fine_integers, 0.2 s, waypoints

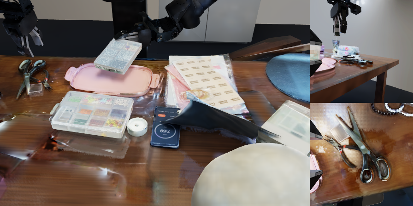R 280 -264 140, -20 7 -98, -93 32 21, 50. L 102 -19 70, 42 -91 -6, -11 1 -99, 23. Camera 1117 117 613, -77 0 -64, 0 100 0
27986,-26365,14042,17503,-24498,-2573,5017,10214,-1895,7014,-5534,20605,-19827,2327

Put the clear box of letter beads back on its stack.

27932,-26363,14063,17480,-24542,-2555,5032,11213,-894,7514,-5622,20601,-19886,0
